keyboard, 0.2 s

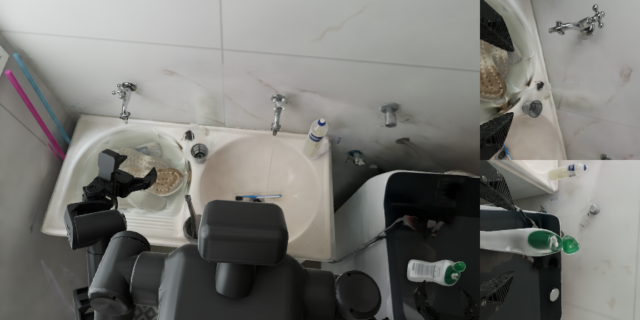R 594 1064 93, 20 37 91, 98 -3 -20, 95. L -288 1055 450, 31 59 74, 92 0 -39, 95. Camera 1267, 2 92 40, 100 -2 0

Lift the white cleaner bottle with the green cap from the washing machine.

R> d2 f4 w9
